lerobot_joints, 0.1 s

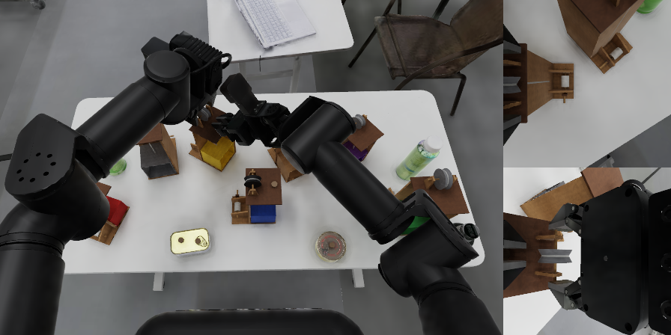R joints -48 -13 49 -78 -30 46 20, 590 78 200, 42 69 -59, 85 -53 -1, 13. L joints -79 11 -87 -43 163 -2 82, 622 127 209, 7 12 -99, 85 -52 0, 62. Camera 147 -11 875, 43 2 -90, 0 -100 -2
{"right_j1.pos": -48.1, "right_j2.pos": -12.9, "right_j3.pos": 48.9, "right_j4.pos": -77.8, "right_j5.pos": -29.8, "right_j6.pos": 45.5, "right_j7.pos": 20.3, "right_grip.pos": 12, "left_j1.pos": -79.1, "left_j2.pos": 11.3, "left_j3.pos": -86.8, "left_j4.pos": -43.1, "left_j5.pos": 163.1, "left_j6.pos": -1.7, "left_j7.pos": 82.4, "left_grip.pos": 58}

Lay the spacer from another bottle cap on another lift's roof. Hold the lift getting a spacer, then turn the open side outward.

{"right_j1.pos": -48.4, "right_j2.pos": -13.1, "right_j3.pos": 49.3, "right_j4.pos": -77.5, "right_j5.pos": -29.9, "right_j6.pos": 44.8, "right_j7.pos": 20.2, "right_grip.pos": 25, "left_j1.pos": -79.1, "left_j2.pos": 11.3, "left_j3.pos": -86.8, "left_j4.pos": -43.1, "left_j5.pos": 163.1, "left_j6.pos": -1.7, "left_j7.pos": 82.4, "left_grip.pos": 19}
